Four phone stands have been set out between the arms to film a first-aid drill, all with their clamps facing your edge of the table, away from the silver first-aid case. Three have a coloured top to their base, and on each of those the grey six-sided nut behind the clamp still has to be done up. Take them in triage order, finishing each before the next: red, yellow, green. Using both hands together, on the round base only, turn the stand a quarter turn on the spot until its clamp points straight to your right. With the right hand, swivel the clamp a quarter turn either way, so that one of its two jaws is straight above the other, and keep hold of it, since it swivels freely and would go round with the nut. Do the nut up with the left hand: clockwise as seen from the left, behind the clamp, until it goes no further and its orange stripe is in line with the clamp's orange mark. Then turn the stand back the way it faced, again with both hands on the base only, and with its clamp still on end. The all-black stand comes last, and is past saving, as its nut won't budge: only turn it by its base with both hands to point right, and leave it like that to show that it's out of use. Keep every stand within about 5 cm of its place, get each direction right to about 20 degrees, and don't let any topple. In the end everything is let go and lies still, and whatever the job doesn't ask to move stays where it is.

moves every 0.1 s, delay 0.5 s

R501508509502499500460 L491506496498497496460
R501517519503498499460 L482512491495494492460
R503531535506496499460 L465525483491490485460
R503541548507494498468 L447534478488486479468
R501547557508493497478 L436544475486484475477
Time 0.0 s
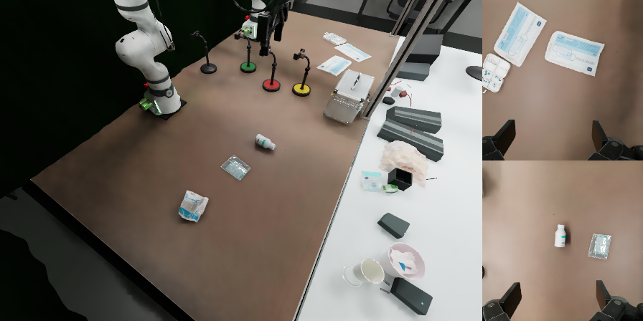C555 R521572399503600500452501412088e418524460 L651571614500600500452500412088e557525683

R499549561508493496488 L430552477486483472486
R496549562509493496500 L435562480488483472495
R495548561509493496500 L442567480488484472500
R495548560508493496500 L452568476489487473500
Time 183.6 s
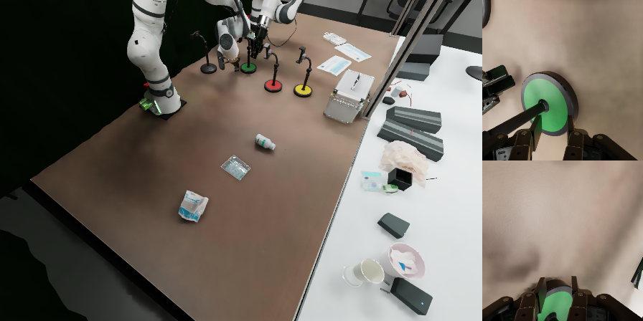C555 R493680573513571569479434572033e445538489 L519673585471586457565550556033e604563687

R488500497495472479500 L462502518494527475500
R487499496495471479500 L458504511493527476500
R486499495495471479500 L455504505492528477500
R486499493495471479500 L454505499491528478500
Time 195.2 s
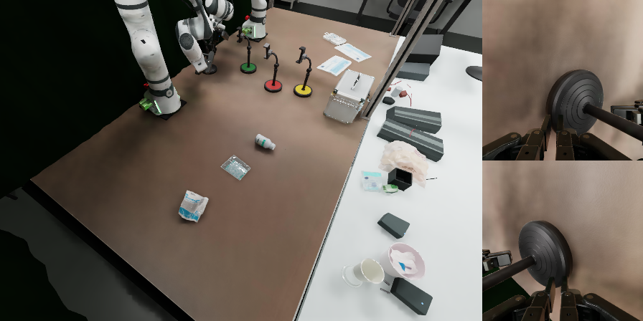C555 R436681559503578563472561426012e410524492 L448681586484580443481441422011e528540645

R496492496 L504493502501503499500
R498492498 L504495502
R501493500 L504498502
R502495501 L503501503
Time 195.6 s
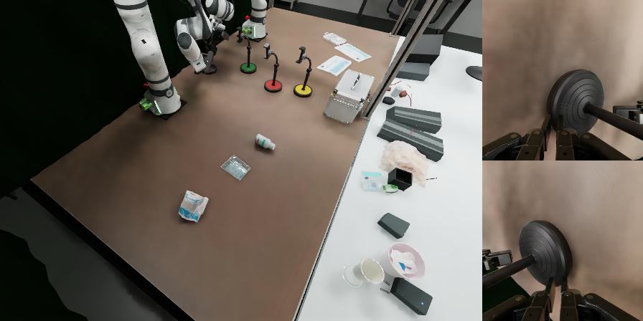C555 R436680558504578562471561426012e408523491 L448681586483581443479441422011e529540645

R501497502 L502502503
L501502503
R499502502 L500501501
R499502501 L500501500
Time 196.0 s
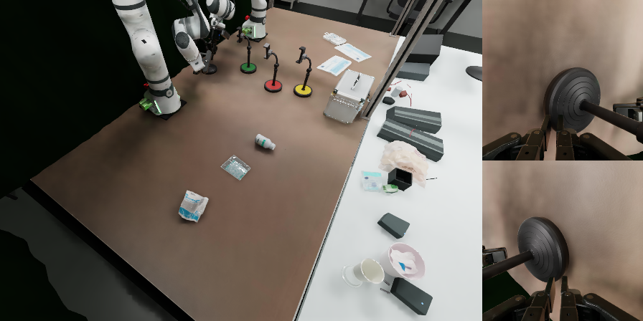C555 R434679557505578562474561425012e405523490 L448679586482581444476441423011e529539646

R499502501
R499502501
R499502501
R499502501
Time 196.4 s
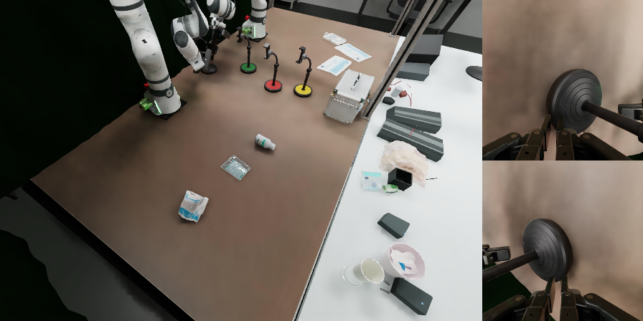C555 R435678557507578562474562426012e402522489 L449679587482581445476442422011e529539647

R499502501
R499503501
R500502500
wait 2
R502500501
